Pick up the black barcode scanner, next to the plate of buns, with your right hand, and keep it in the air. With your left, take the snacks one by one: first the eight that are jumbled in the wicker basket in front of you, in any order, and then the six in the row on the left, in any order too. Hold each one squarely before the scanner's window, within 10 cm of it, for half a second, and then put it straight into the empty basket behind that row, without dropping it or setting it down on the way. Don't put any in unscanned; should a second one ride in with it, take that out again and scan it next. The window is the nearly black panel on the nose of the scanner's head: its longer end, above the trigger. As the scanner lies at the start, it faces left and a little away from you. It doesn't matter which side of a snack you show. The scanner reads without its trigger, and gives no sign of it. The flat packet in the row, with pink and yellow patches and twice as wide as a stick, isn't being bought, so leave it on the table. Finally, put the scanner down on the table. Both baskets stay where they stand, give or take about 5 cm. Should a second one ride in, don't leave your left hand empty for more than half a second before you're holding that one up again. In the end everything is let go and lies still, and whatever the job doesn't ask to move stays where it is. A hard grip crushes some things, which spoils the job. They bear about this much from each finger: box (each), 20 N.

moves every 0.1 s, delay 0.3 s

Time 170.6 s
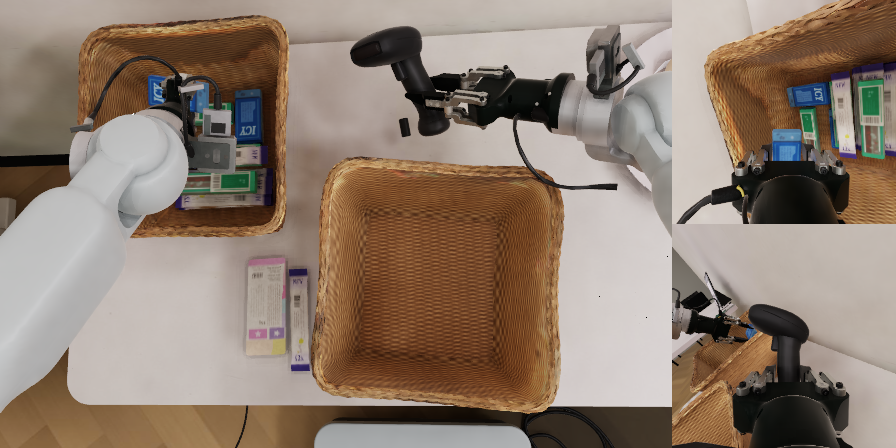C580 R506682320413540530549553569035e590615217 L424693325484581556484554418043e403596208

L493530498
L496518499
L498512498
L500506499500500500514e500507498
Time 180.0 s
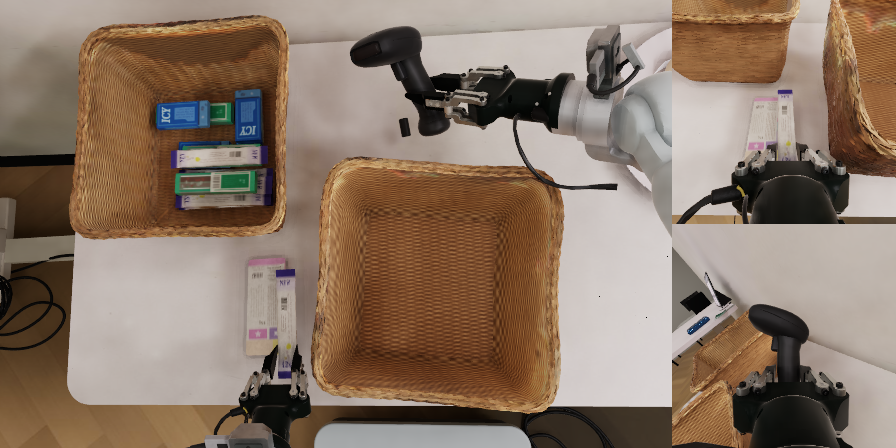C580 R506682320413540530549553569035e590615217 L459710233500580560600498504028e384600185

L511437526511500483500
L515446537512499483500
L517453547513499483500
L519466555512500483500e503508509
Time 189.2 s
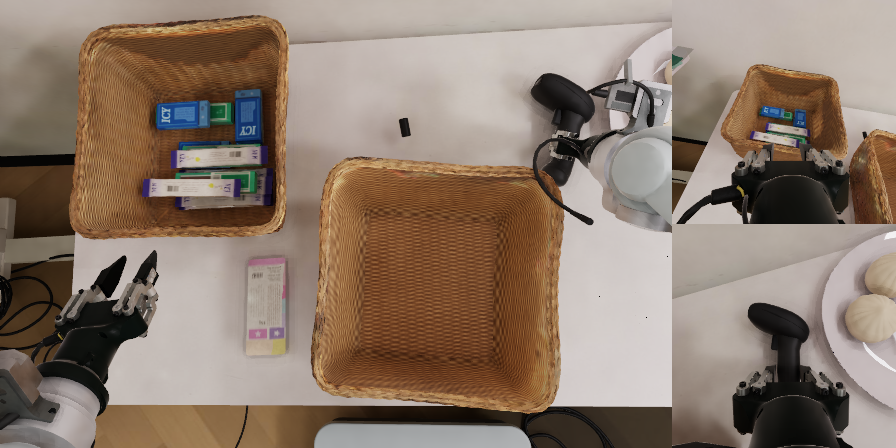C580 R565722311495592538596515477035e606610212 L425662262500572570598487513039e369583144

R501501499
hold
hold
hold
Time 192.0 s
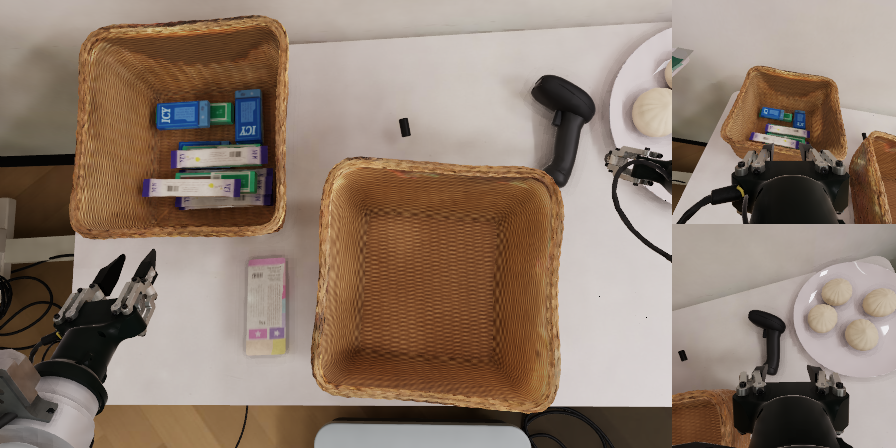C580 R575689294495593537596514477062e630592196 L425661263500571570598487513039e369583143

hold
hold
hold
hold
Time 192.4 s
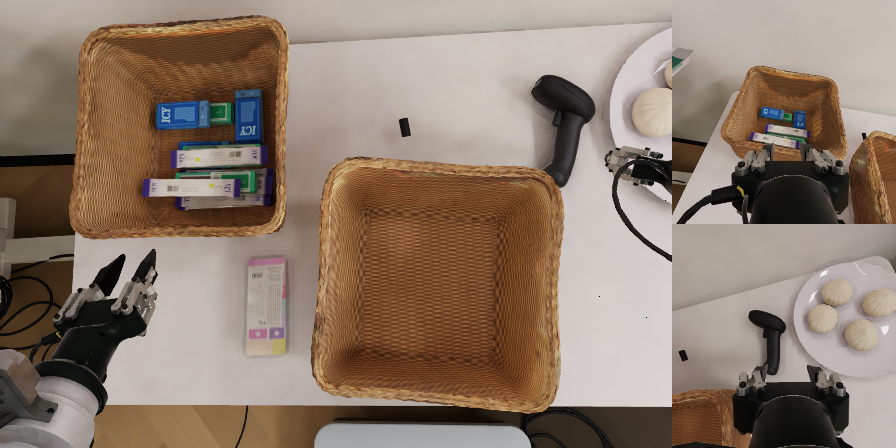C580 R575688294495593537596514477062e630592196 L425661263500571570598487513039e369583143

hold
hold
hold
hold
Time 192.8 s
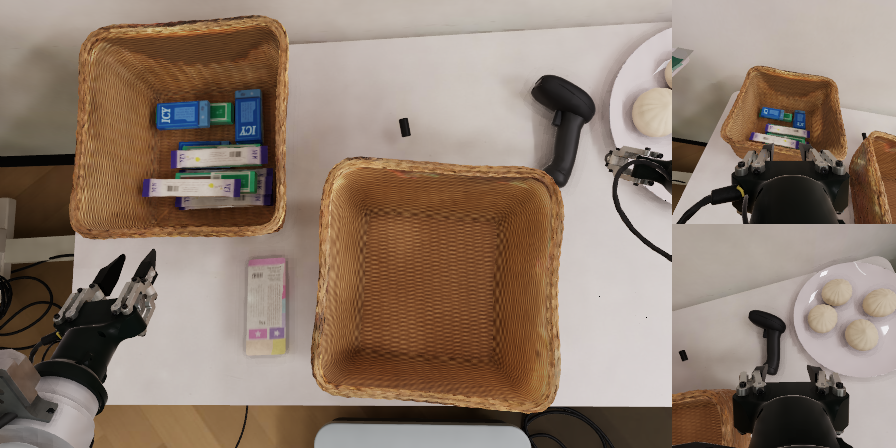C580 R575688294495593537596514477062e630592196 L425661263500571570598487513039e369583143

hold
hold
hold
hold
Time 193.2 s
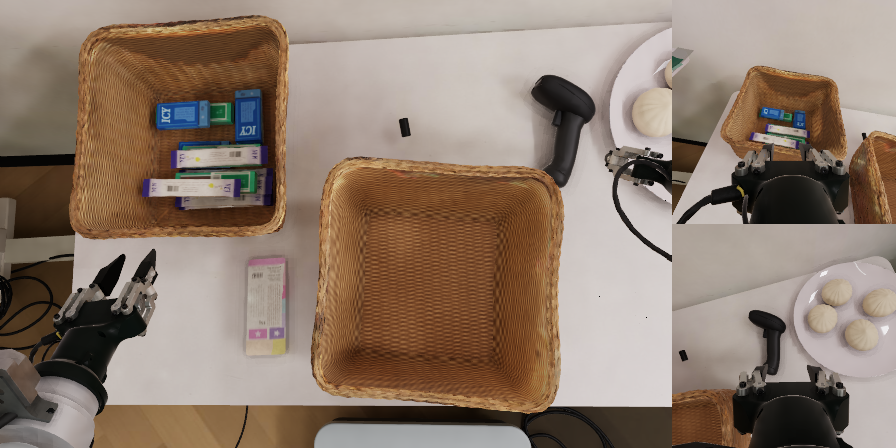C580 R575688294495593537596514477062e630592196 L425661263500571570598487513039e369583143

done
